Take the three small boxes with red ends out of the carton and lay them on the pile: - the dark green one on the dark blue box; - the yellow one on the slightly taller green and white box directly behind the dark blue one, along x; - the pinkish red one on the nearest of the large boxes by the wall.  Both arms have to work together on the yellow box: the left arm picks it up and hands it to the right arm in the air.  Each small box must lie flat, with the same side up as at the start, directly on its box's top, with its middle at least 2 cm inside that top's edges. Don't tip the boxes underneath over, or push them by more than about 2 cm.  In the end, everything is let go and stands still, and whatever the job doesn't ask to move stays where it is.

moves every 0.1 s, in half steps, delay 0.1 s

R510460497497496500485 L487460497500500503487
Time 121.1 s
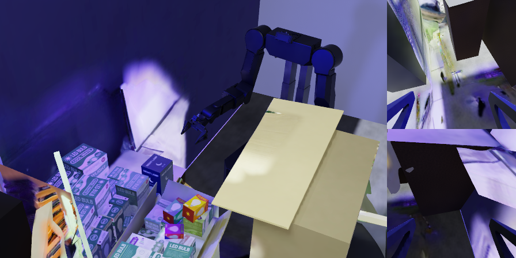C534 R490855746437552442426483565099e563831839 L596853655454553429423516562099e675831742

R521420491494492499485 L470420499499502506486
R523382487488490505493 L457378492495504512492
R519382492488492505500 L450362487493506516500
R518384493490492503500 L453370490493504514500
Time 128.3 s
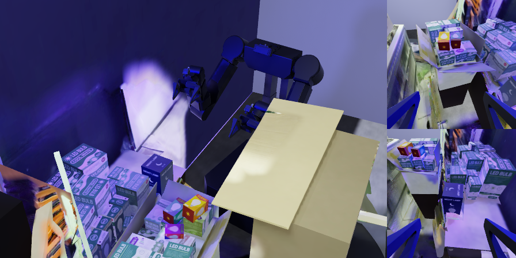C534 R483765694464539415408500539084e501816772 L542760610441539429423500564085e606808670

B520497502
B520497502
B521498502
B521498502
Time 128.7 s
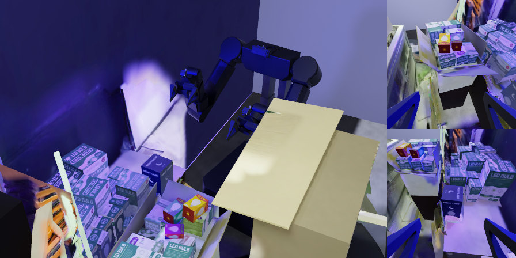C534 R480765690465539415408500539084e497816768 L539760606441539429423500564085e603808666

B521498503
B521498503
B520498502
B520498502
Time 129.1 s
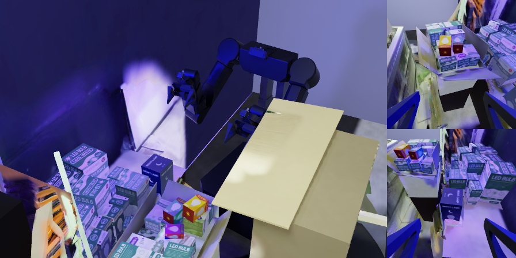C534 R478765686465539415408500538084e495816764 L537760602442539429423500563085e601808662

B520498502
B520497502
B521497502
B521497503
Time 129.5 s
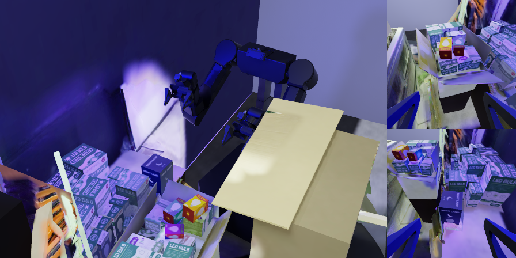C534 R475765681465539415407500538084e491816759 L534760597442539428422500563085e598808658

B521498503
B520498502
B520498502
B520498502
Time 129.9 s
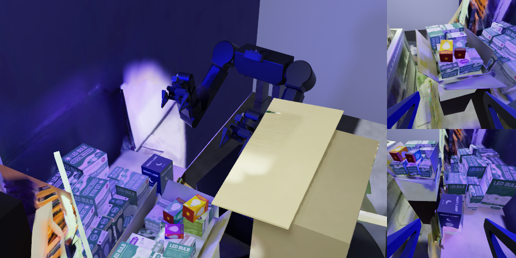C534 R472765677466539415407500537084e488816755 L532760594442539428422500563085e595808655

B520498502
B520498502
B521498502
B521498503
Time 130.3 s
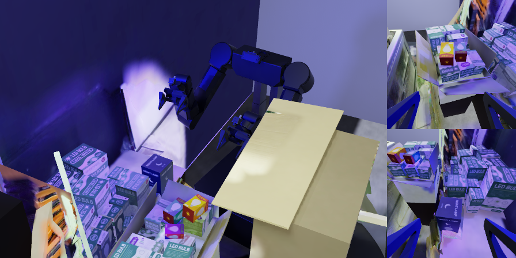C534 R469765673466539415407500537084e485816751 L530760590443539428422500562085e593808651

B521498503
B521498502
B520498502
B520498502
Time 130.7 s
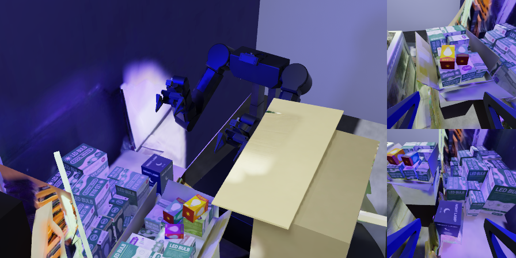C534 R466765668466539414407500537084e482816747 L527760585443539428421500562085e590808647

B520498502
B520498502
B520498503
B520498503
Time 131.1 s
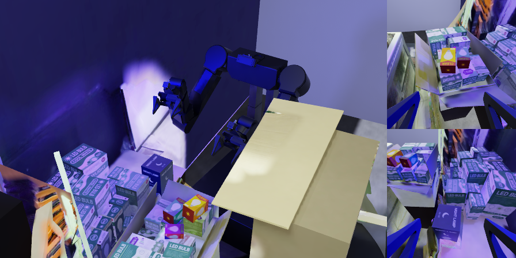C534 R463765664467539414407500536084e479816742 L525760581443539427421500562085e587808643

B521498502
B521498502
B521498502
B521498502
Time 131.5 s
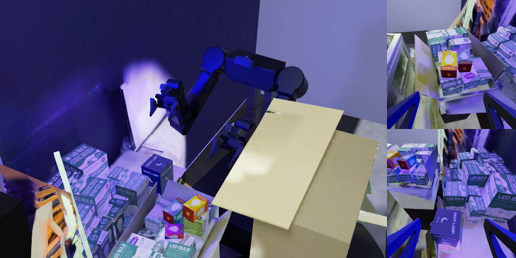C534 R460765659467539414407500536084e475816737 L522760576444539427421500561085e584808638

B520498502
B520498502
B515498502
B510499501
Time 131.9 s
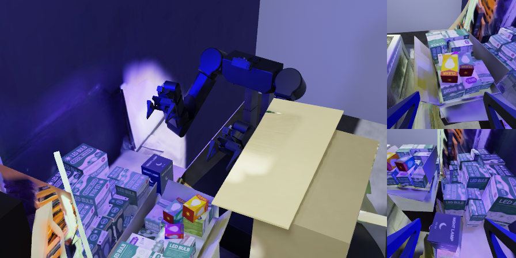C534 R457765654467539414406500535084e472816734 L519760572444539427421500561085e581808635

B506499501
hold
hold
hold
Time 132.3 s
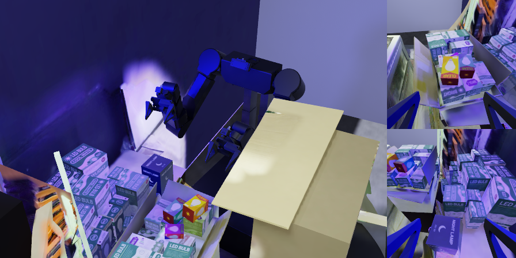C534 R457765653468539414406500535084e471816732 L519760571444539427421500561085e580808634

hold
L486518480502500499500
L470536460505500497500
L470542460510500493500
L468538461509502491500
L462524456504504495500
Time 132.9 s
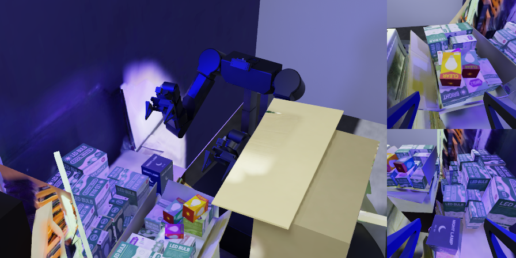C534 R457765653468539414406500535084e471816732 L515768565445543428420500561085e580807633

L467522460505502497500
L470532460507500495500
L470530460504502495500
L471530462505502494500
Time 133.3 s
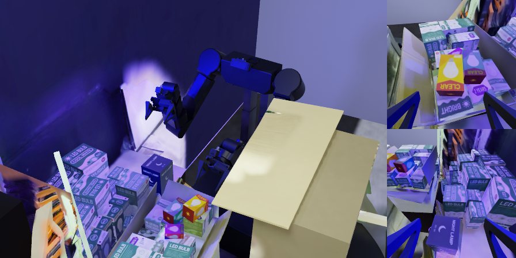C534 R457765653468539414406500535084e471816732 L509774558445547430421500562085e579805631

L481514479
L486512488
L488512489
L488518489
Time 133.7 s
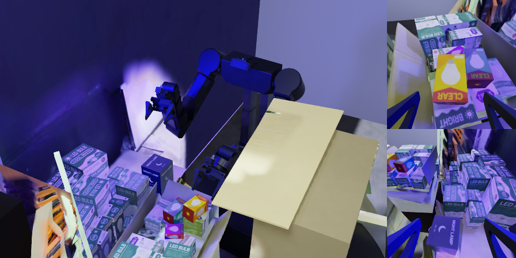C534 R457765653468539414406500535084e471816732 L506779553446549432421500562085e578803630

L489518491
L491516494e507494493
L493514493e507496493
L496512491
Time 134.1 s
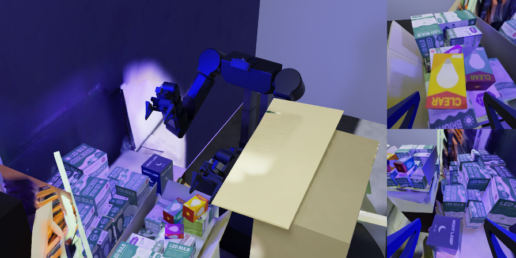C534 R457765653468539414406500535084e471816732 L503782553445549432422499563085e578803630

L502514486
L504514488
L505508489
L506502491
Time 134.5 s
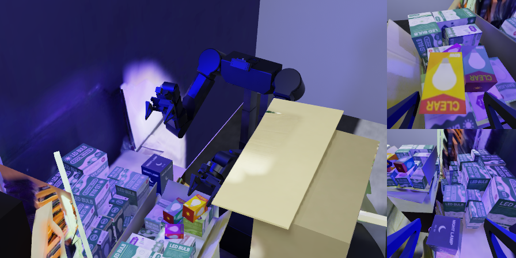C534 R457765653468539414406500535084e471816732 L502784552445549432422499563085e578802629

L505500494
L507498493
L507498493
L505498494
hold
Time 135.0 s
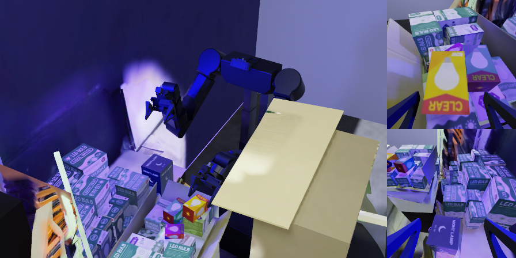C534 R457765653468539414406500535084e471816732 L503785551445549432422500563085e578802629

hold
hold
L500500500502500499495
L500500500502500499495
L500498500500500500490
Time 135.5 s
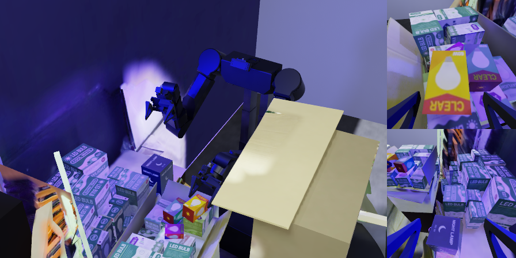C534 R457765653468539414406500535084e471816732 L503785551446550432422500563082e579802629

L500496500500500500490
L500496500500500500490
L499496498498500501490
L499496498498500501490
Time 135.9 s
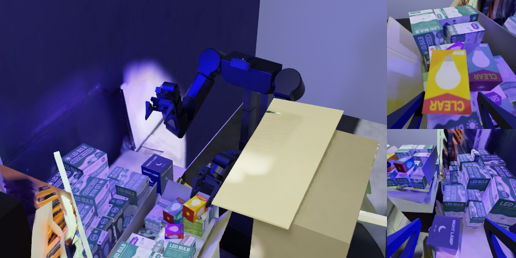C534 R457765653468539414406500535084e471816732 L503785551446550432422500563066e579802629

L500498500500500500490
L500498500500500500490
L500496500500500500490
L498498501500500500490
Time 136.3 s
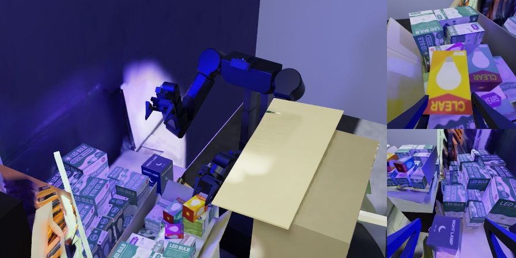C534 R457765653468539414406500535084e471816732 L503785551446550432422500563050e578802629

L500500500500500500490
L500500500500500500490
L500500500500500500490
L498500501500500500490
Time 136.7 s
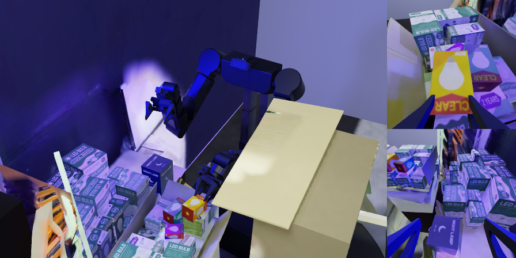C534 R457765653468539414406500535084e471816732 L503785551446550432422500562038e578802629

L500500500500500500495
L500500500500500500495
L502470506497510502495
L505440511495518503505
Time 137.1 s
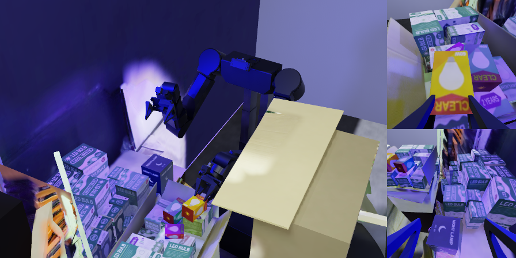C534 R457765653468539414406500535084e470816733 L502784552444550434424500565038e579801628

Re474486523 L513416508493518507500
Re466482528 L513432501491510509500
R498502504503500505500 L501450516489518505500
L487466538491532501500
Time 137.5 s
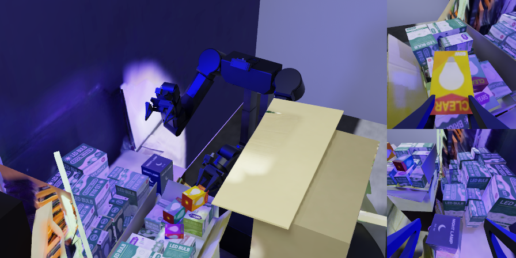C534 R456766653467541415407500536084e467814735 L503774553436547439432501573038e581799625

R502496499e467480523 L487466541488532501500
R502496499e459474529 L485468542484532501500
R501496487504484512500 L480474548484534501500
R504486471497472514500 L478478549486534500500
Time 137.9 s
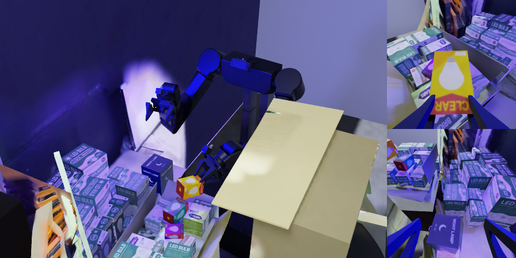C534 R459764652473538412404498528084e462810738 L499769563421542456455508589038e585797623

R489492466501474512500 L479478546487534499500
R485500464504472509500e435438536 L478476545487536499500
R481500462504474509500e434432534 L478478542487534499500
R478504464507474514500 L479488539489532498500
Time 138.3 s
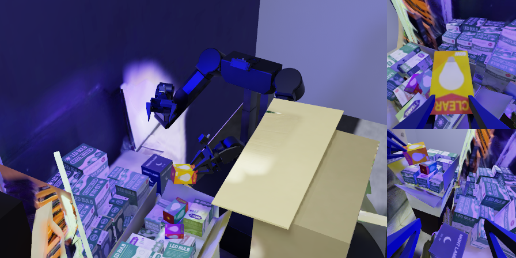C534 R461761645490534406401489506084e456804741 L495764572412539472477516596038e586794620

R484504460507474510500 L478492542489534498500
R481506462507476510500 L478492542491534497500
R480502460506474508500 L479490539491534497500
R475504461506476508500 L477490540489534498500
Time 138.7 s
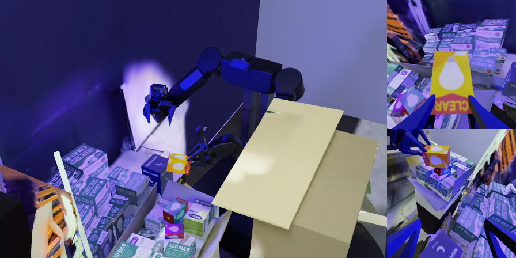C534 R464758638513535407406474478084e448793740 L490761584408538495505526596038e586788617

R474502459506476508500 L477490540491534497500
R477504460507476507500 L477492540491534497500
R473502458507478507500 L477490538491532497500
R476502458506476505500 L476490543493534497500
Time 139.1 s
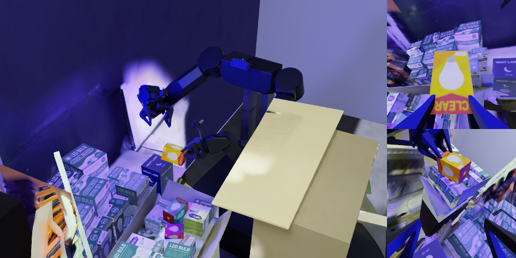C534 R465756631531538413418464455084e443783733 L486758592410540514530535589038e583780613

R478502454506476505500 L473490545491534497500
R481502452506476505500 L470490548491536497500
R492500447508474504500 L466488556493538497500
R494498443508476504500 L464486554493536497500
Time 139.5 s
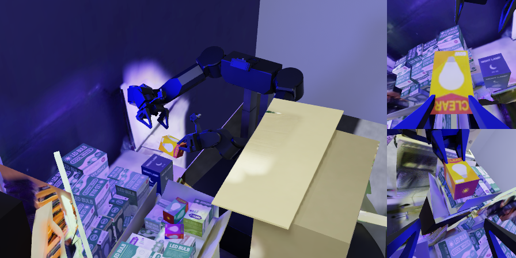C534 R465755625545542421434456439084e441774726 L483756600415544530549541577038e579771611

R503502444506490498500 L476494532499520498500e479456495
R506510452505504494500 L485500510e500474493
R512520468505504494500 L502514499
R509518474505504494500 L505508494
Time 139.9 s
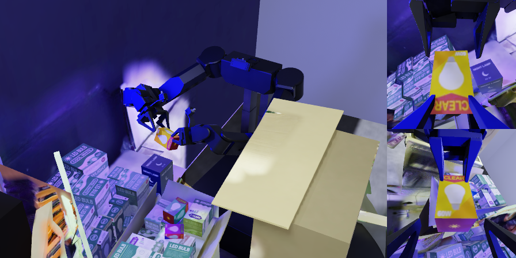C534 R468753617552544427443455432084e443767715 L478754606420545541559542569038e575764610

R506516477505506494500
R502514479504506495500 Le513488494
R502514482504504495500 Le516484491
R502512482504506495500 L505506497495500496500
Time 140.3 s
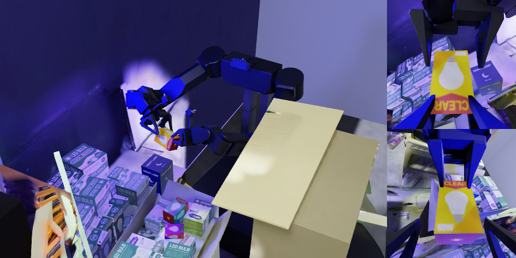C534 R471754614553544427443455431084e444768712 L478755606420544541559541570037e576763609

R499512481505506497500 L500490500
R503510483504504495500 L496490505
R497510485504506495500 L497496502
R492508489504506495500 L498502504e514484493
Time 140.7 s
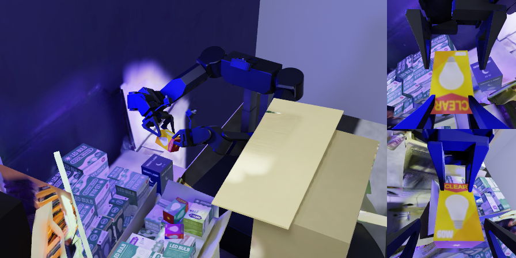C534 R473755612553544428443455431084e445768710 L479755605420545540559542569037e577761609

R490508492505506497500 L498502504e513484494
R490508492505506497500 L505506494495498496500
R492504491502506496500 L502498496
R490504492502506496500
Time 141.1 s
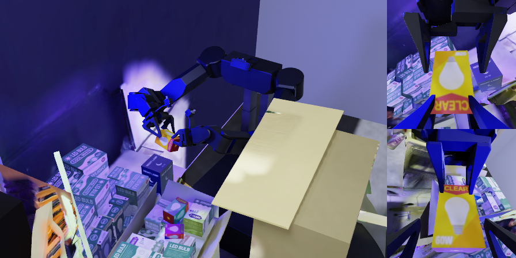C534 R473755612553545428443456431084e445768710 L479755606421546540559542569037e578760608

R491506497
R492504498
R494500499
R494500499
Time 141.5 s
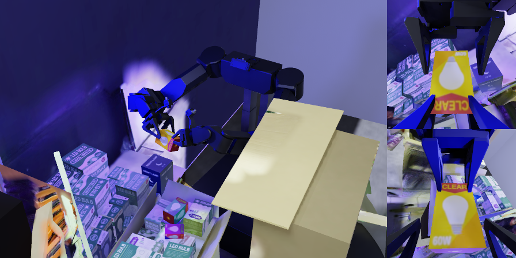C534 R473756611552545428442457431084e445768709 L479755605420545540559542569037e579760608

R496502501
R496502501
R496502501
R497502502
R497502502
hold
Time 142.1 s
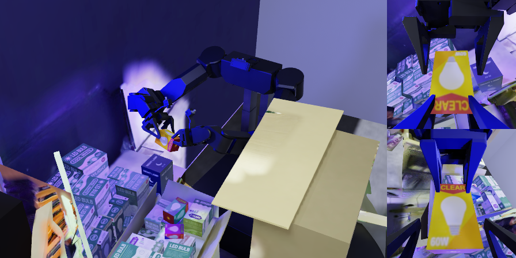C534 R473755611552545428441457431084e445768709 L479755606420545540559542569037e579759608

hold
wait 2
R500502500500500500495
R500502500500500500495
R500502500500500500490
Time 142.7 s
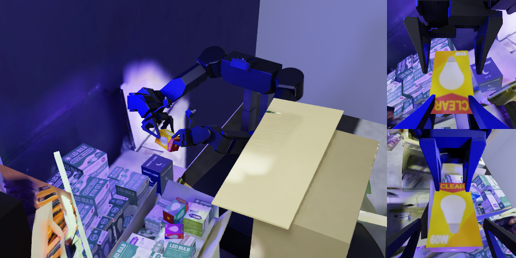C534 R472755611552545427441457431080e445768710 L479755606420545540559542569037e579759608

R500502500500500500490
R500502500500500500490
R500502500500500500490
R500502500500500500490
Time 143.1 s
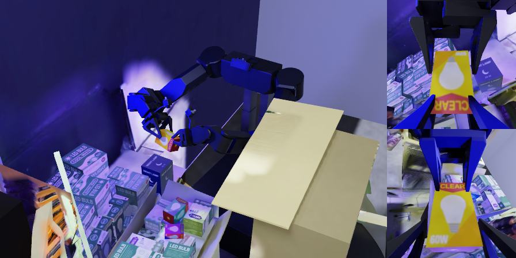C534 R472755611552545427441457431066e445768710 L479755606420545540559542569037e579759608

R500502500501500497490
R500500500499500498490
R500500500500500500490
R500502500500500500490
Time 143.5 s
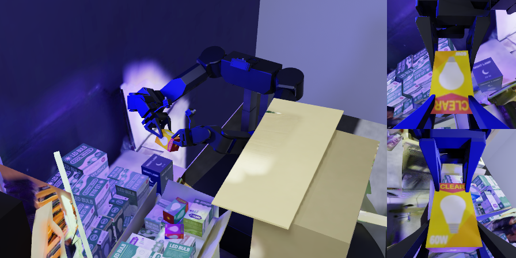C534 R472755611552545427441457431049e445768710 L479755606420545540559542569037e579759608

R500500500500500500490
R500500500500500500490
R500500500500500500490
R500500500500500500490
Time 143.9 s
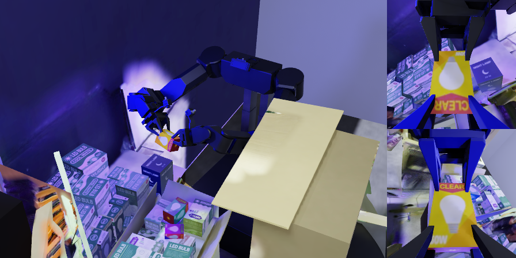C534 R472755611552545427441457432037e445768710 L479755606420545540559542569037e579759608

R503500501500500500495
R500500500500500500495
R500502500500500500495 L500502500500500500539
R500502500500500500505 L500502500500500500539
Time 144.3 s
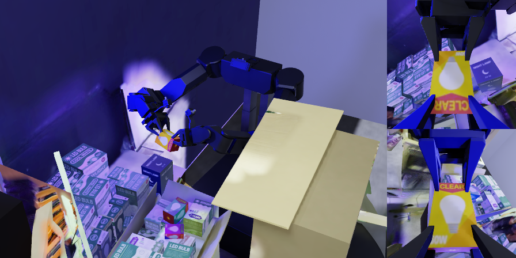C534 R472755611552545427441457432037e445768710 L479755606420545540559542569043e579759608

L500502500500500500526
L500502500500500500507
hold
hold
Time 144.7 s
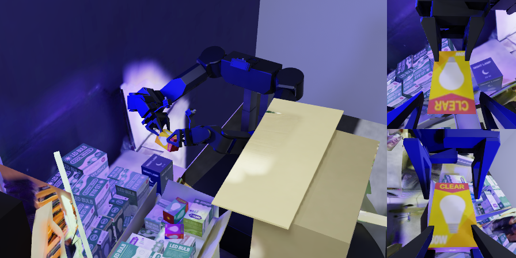C534 R472755611552545427441457432037e445768710 L479755606420545540559542569074e579760608

hold
L506482508508508511500
L513460515518514522500
R486514497501514494500 L512474514523498518500
R472526498502528489500 L510496518524486513500
R467538506503530486500 L516540523516478501500e557572504
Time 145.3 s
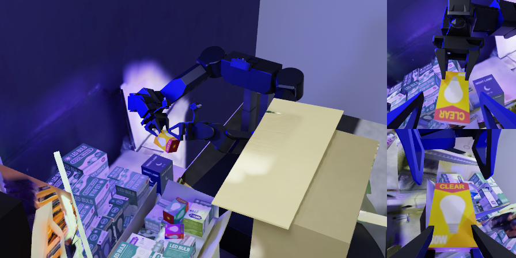C534 R470757609548544424435460436037e445770711 L480745608415528545553542574074e581762608

R467534506501530487500 L509548528515472497500e553576510
R470522502499530488500 L511546536508472494500
R472520502499530488500 L508536543510474498500
R471522503500530490500 L509534540512474499500
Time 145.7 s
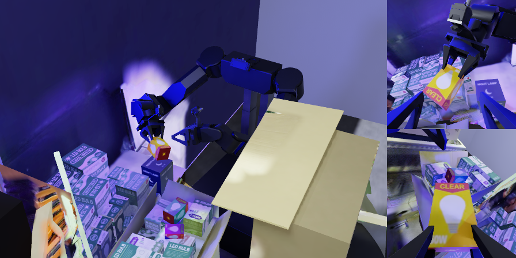C534 R462764609532542415417469453037e447780716 L481752610407526526534532589074e590776610

R473524504500528490500 L510532532512472499500
R474524501499528488500 L510532535512472499500
R474522498498530487500 L506532537513470498500
R477524499500530486500 L502530545514474500500
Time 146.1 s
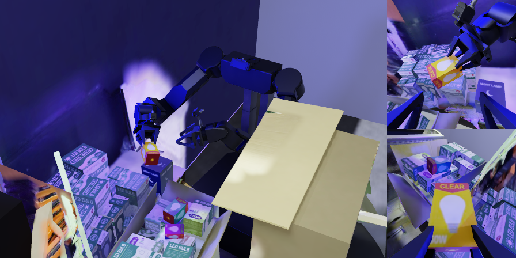C534 R453771609514542410406476475037e450788720 L483758611404527503510523597074e593789615

R487524495500526486500 L500528549513476501500
R490522492498526487500 L503530539514472500500
R485522493498528487500 L502530542516472499500
R485524493500528486500 L499532544516472499500
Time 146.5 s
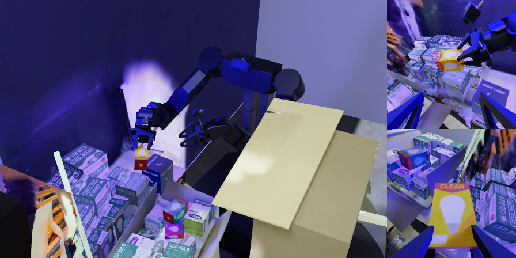C534 R446777609496543410401485498037e454795721 L485763615406529481485515598074e590799623

R484524491500528486500 L498534546514474500500
R484522491500528486500 L498538546516476499500
R483526493500528486500 L498538543518474497500
R487544492501526487500 L509544548515476497500
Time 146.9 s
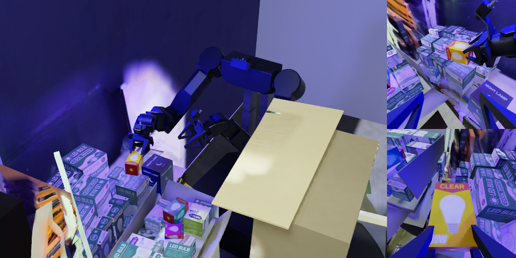C534 R439783609479545413402494521037e458800719 L486768618414533461461507592074e584808633

R490564492503526486500 L520552557515482497500
R499558491504516488500 L518546543510490498500
R509550492504506492500 L522540543506500498500
R504538492500506497500 L537542543e540528523
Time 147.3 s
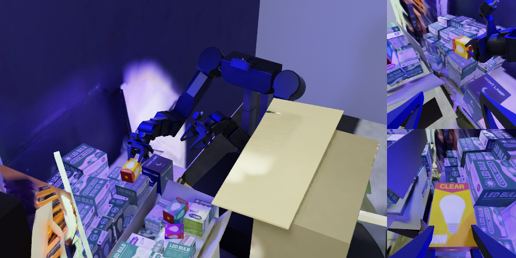C534 R436792609468549419407499536037e463804718 L490775625420537453450502586074e582815642

R507544493503506498500 L550556548505500497500e557536529
R514542493504502495500 L537544528503500493500
R516522491 L532538529
R515504490 L541542535
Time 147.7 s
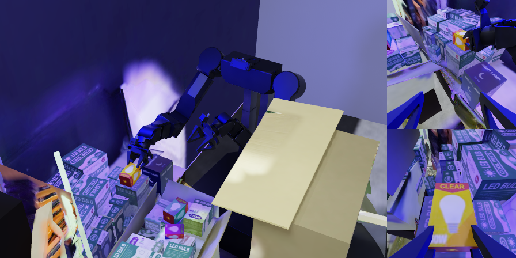C534 R434798610465550420408499540037e465806718 L497781631420538453450501586074e590820646

R513500491 L556560542504500495500
R513500491 L538546530504500495500
R513500491 L533534530503500498500
R510500493 L543540534
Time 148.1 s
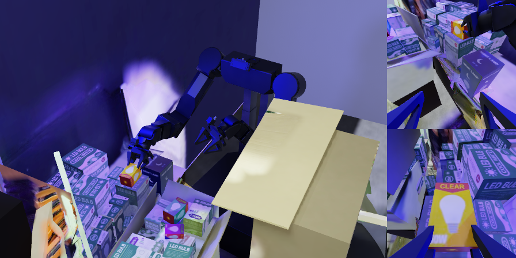C534 R435799609466550420408500539037e465806718 L506788637421538452449501586074e600824652

R505500497 L554560546505500494500
L538544530505500494500
L532534532
L541540535
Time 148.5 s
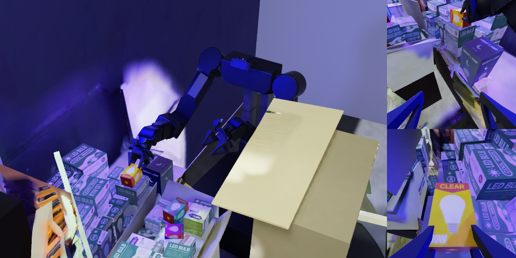C534 R436799609466550420408500539037e466806718 L513794642421539453449501586074e610827659

L557562543505500494500
L539546531504500492500
L535534529
L541538535503500498500
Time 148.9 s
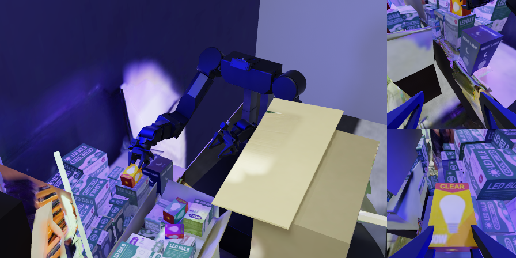C534 R436799609466550420408500539037e466806717 L520801647422541452448501586074e620829664

L554558543507500493500
L536542531505500494500
L528530527
L526524523
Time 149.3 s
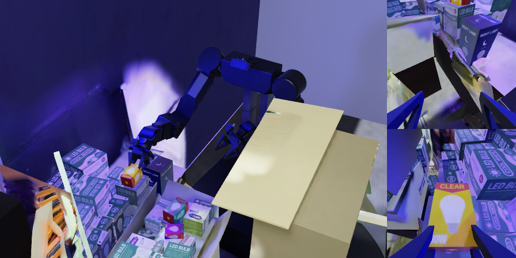C534 R436799609466550420408500539037e466806717 L528807652423542452448501585074e631828671

L531536527504502495500
L525528522
L520522518
L517520517
